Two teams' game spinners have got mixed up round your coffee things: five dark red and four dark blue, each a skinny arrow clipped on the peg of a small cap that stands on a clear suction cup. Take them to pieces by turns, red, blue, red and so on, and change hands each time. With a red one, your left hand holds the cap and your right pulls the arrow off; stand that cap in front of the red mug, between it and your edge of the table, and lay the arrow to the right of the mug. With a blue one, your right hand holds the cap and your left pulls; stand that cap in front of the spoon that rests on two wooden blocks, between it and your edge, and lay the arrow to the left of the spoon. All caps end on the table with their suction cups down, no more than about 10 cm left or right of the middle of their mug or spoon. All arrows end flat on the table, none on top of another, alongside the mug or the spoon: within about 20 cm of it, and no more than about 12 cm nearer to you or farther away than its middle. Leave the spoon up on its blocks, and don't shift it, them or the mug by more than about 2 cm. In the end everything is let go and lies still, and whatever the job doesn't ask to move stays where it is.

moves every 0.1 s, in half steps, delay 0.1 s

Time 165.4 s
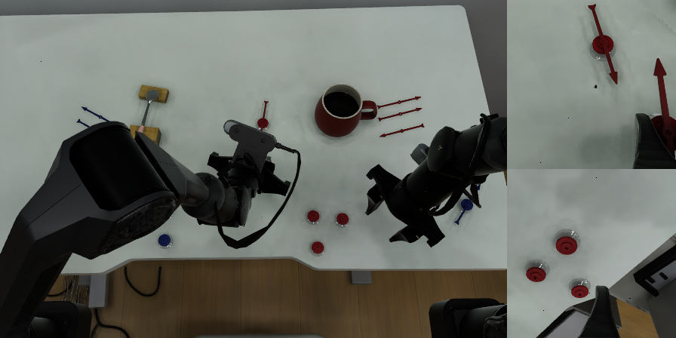C569 R554689298482597484560498420051 L507698329529574561590501456022

L579494444500532500490
L579494444500532500490
R509498498498506501500 L577498444502534501490
R519498499497512503500 L577500444502536501490
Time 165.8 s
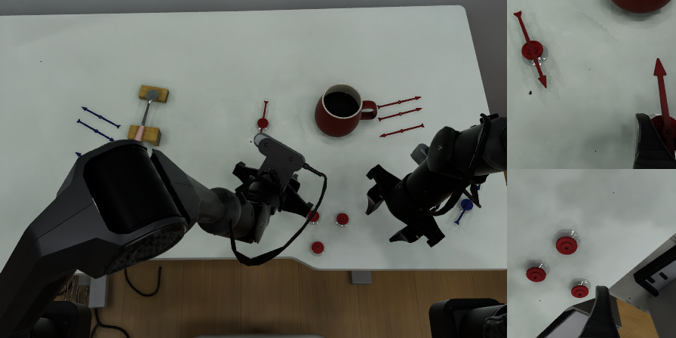C569 R555689298482597484559498419051 L519697320540574555581499442022

R528496497497516505500 L577500442502536501490
R530496496497518505500 L577498442502534501490
R530496496498518506500 L577498442502534501490
R530496496498518506500 L576498441502534501490
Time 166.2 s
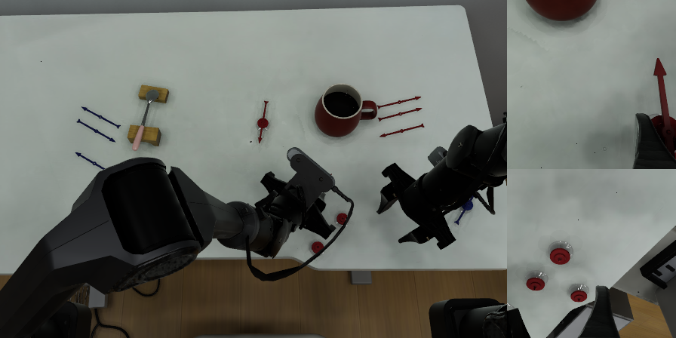C569 R559688297478596484551498414051 L530697313548574547571499429022

R528496495498518508500 L576498441501536502490
R528498495496518507500 L576496441501536502490
R524502496498518508500 L576496441502536501490
R519504497498518506500 L573498443502534501490
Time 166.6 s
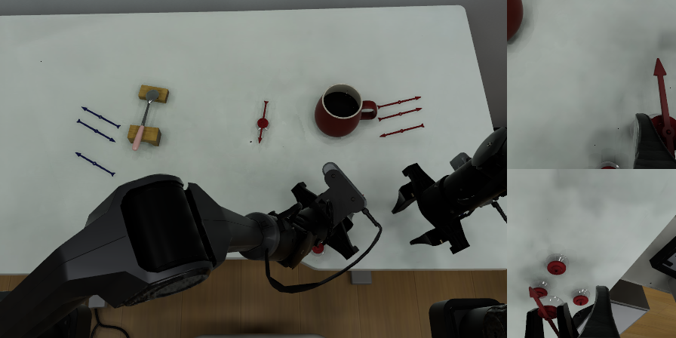C569 R564688297473595486540498408051 L542697304556574538556499417022

R511506499499512504500 L551500458502524501490
R507512498499508504500 L543506462502522501490
R505516497499506502500 L540510467502520501490
R505518497 L540512467502520501490
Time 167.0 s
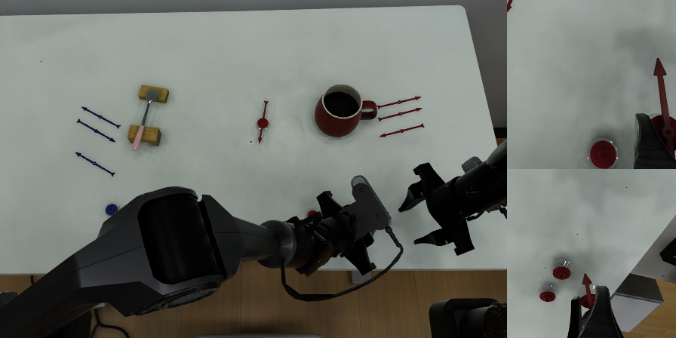C569 R566688297468594488532499405051 L552698298561574529542500409022

R504516499500504500500 L530510471500516500490
R504516499 L525512478500514500490
R504514499 L519514482501510498490
R504514499 L517514484501508498490
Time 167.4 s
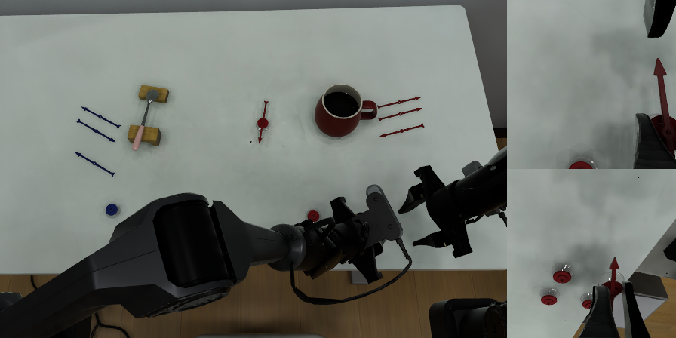C569 R566690296467594488530499405051 L555700295563574524536500407022

R504514499 L514512485501508498490
R504514499 L514510487501508498490
R504514499 L516508488501506498490
R502512499 L516510488501506498490
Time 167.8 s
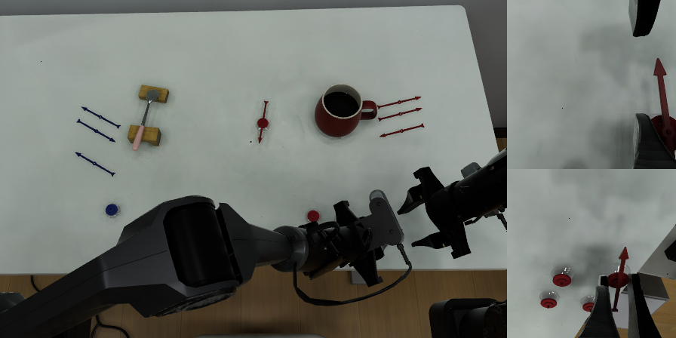C569 R566691296467594489530499405051 L556703293564574522532500405022

R502510499 L511506490
R504508499 L509502490
R504508499 L506498491
R502508499 L506496491
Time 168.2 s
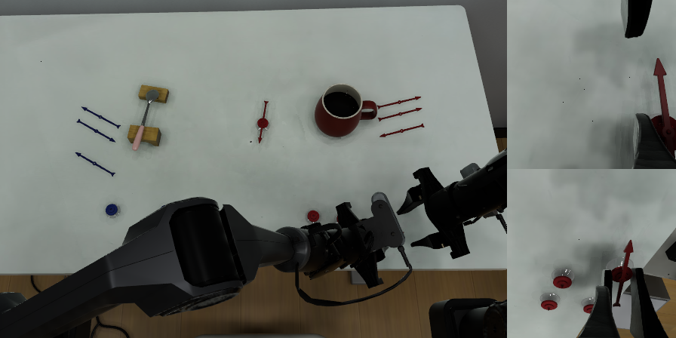C569 R566692297467594489530499405051 L557705293564574521531500405022

R504506499 L506494491
R502504499 L506494491
R502502501 L505496495
R500502500 L505496497
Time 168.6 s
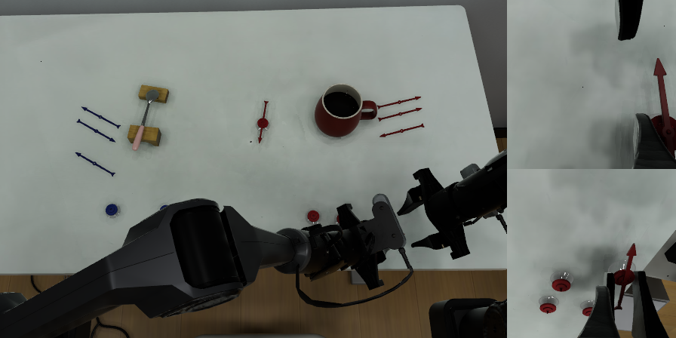C569 R567692296468594489530499405051 L558705292564574520530500405022

L502496501
hold
hold
R495526497500500500477
R491546494500500500477
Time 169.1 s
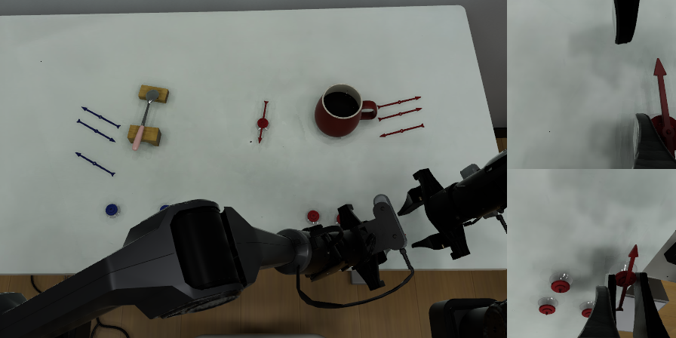C569 R567693296468594488530499405046 L558705292564574520530500405022

R493542496500498500489
R494540498
R494536498
R495530503
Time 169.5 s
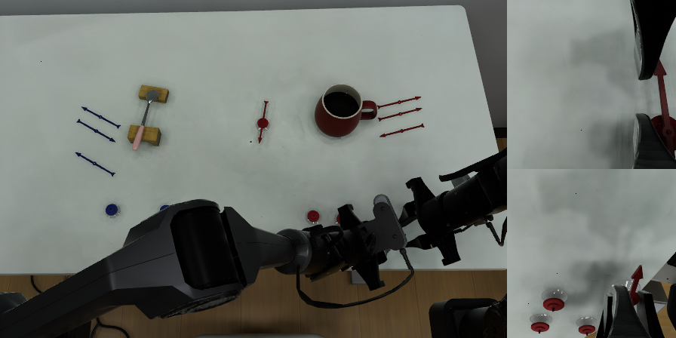C569 R566700294468594487530497405029 L558705292564574520530500405022

R496524507
R497520510
R499514512
R499508512
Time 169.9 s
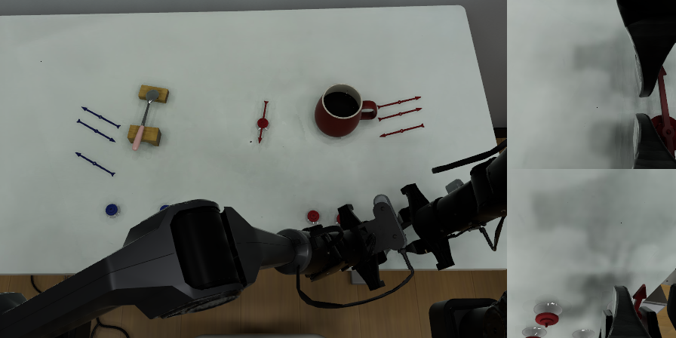C569 R565705294468594487530497405029 L558705292564574520530500405022

R499504512
R499502510
R499500510
R499500510
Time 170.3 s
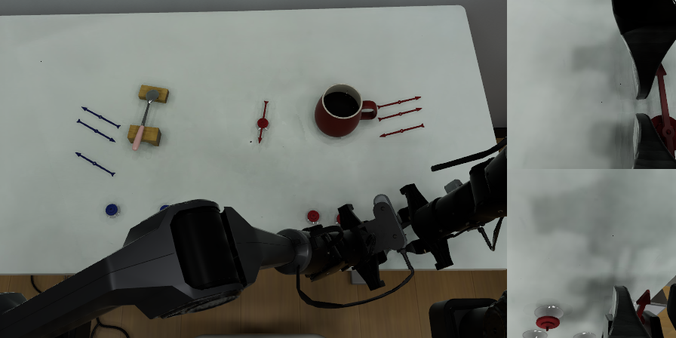C569 R565705294468594487531497405029 L558705292564574520530500405022

R500500508502500499470
R500500506502502499470
R501500502502500501485
R502500501500500500493
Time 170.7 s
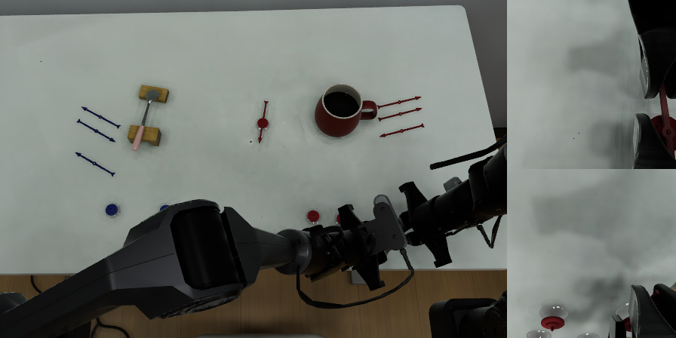C569 R565705295468594488531499405008 L558705292564574520530500405022

R501492498500500500493
R501486498500502500493
R501478498
R499472498
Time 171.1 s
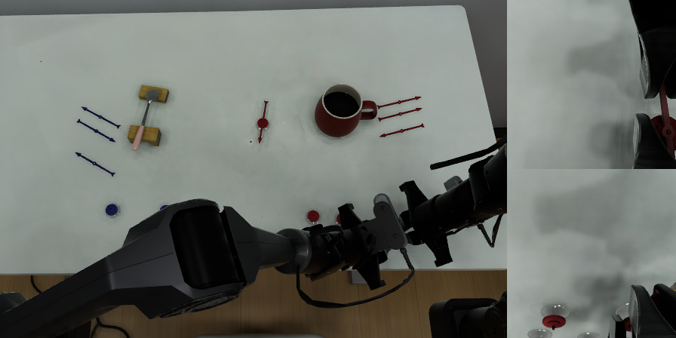C569 R565704295469594488531499405008 L558704292565573521530500405022

R497478495 L497506497
R495486495 L495510497
R493490494 L495512497
R493494494 L495510497
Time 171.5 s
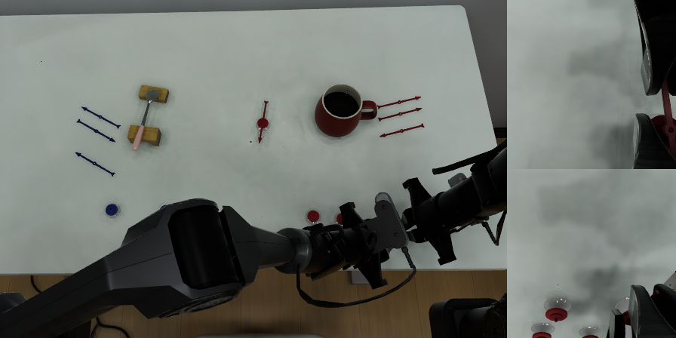C569 R565702296469595489531499405008 L559703292565573521530500405022

R495494495 L499506498
R495494495 L499506498
R493494494 L499504498
R495496495
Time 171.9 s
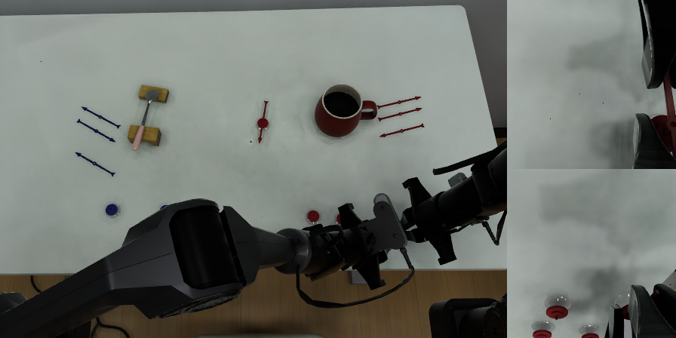C569 R565701296469594489531499405008 L558704292565573521530500405022

R497498497
hold
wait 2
R525494509 L502510501
R550488515 L502522501
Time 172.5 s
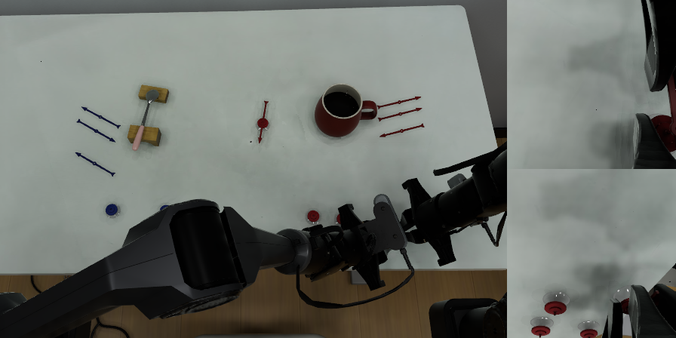C569 R565701295468594488531499405008 L558704292565574520530500405022

R563490537501500496493 L502524501
R564492556502500494493 L507518504
R550498575503500495493 L513506506
R536504584503502495493 L515498506502500492490
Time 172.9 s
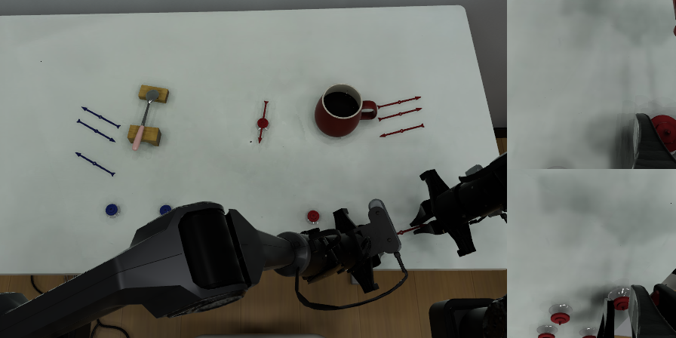C569 R573699300469594488531498405008 L556710291562576520530500405022

R526508588503502495493 L515494506502500492516
R523512587501504496493 L513492507502500494516
R521512586499504496493 L513490507502500494511
R519512586499502496493 L511490507
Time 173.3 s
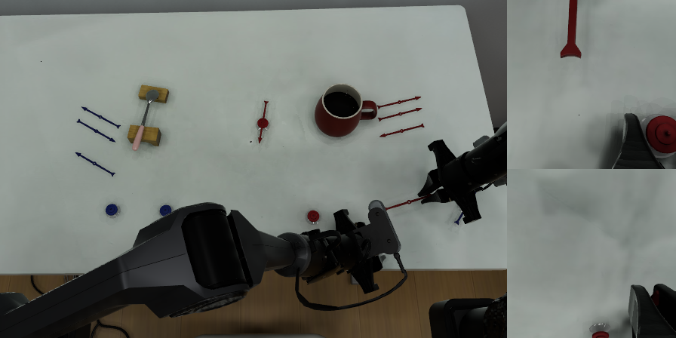C569 R578700314471595490529499404008 L557711291563575519529500404036

R519512586502502494493 L501466504
R519512586 L493442504501496496500
R518512588501502496493 L465436505494490500500
R516510587501502496493 L447438507488482507500
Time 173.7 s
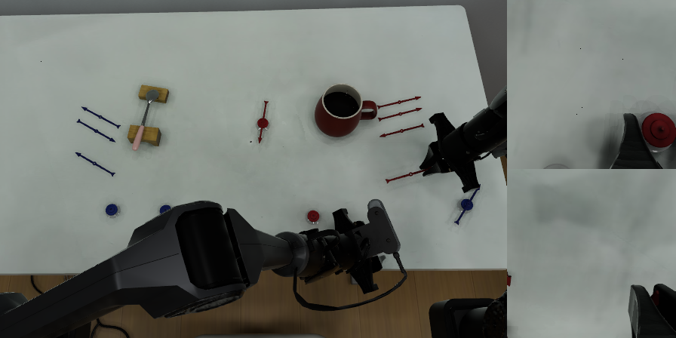C569 R581702328473596491528499404008 L555707291563575520530500405037

R516510587502502494493 L425460509482476514514
R516512587 L412476512479472517514
R515524576501502496493 L408486513479472517507
R513534568501502496493 L406488512477472517500
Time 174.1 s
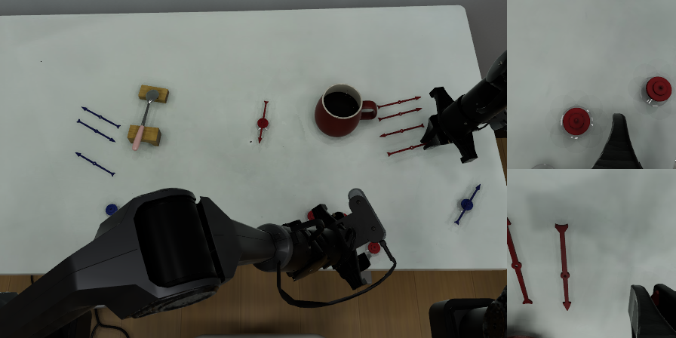C569 R584704342475597492526499404008 L544700291556581520541494409051

R507540543 L408488513477472517500
R504540526 L406486510475470516500
R500532515 L406486510476468514500
R501526513 L407486508476466514500
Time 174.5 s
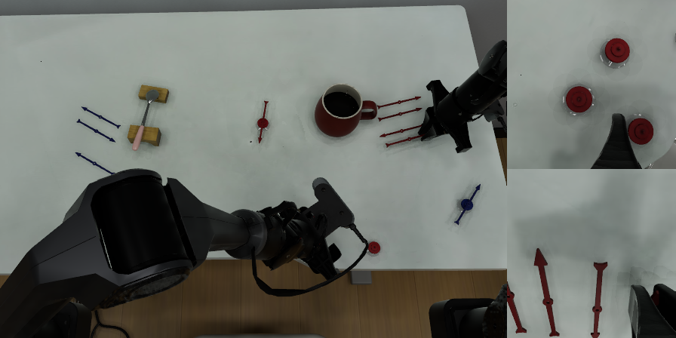C569 R586710347476597491526497403008 L529699293545588517555488417051

R500516515504500499514 L407488508476464514500
R502510517505500497514 L407488508476464514500
R501506519505500497510 L405488508476462514500
R501504519507500498500 L405488508477462515500
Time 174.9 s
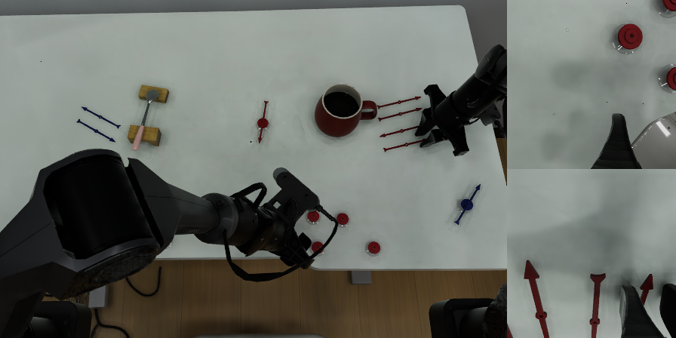C569 R585712347476597490526496403020 L515697294535593513570484431051

R504478516509500496500 L405488506478462513500
R507454514514500495500 L405488506478462513500
R511444497525494490500 L406488504476460512500
R513444483536488483500 L406488504475456510500
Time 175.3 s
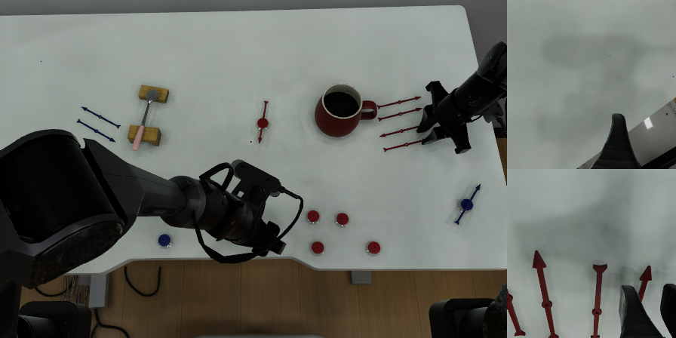C569 R586707346478597494526500403020 L498695296524597508586482451051

R517462459538484475531 L408488503475454510500
R519472445536482472531 L411488501475452508500
R519478437535480470518 L416488498476452506500
R519480435533476467500 L418488497476452506500
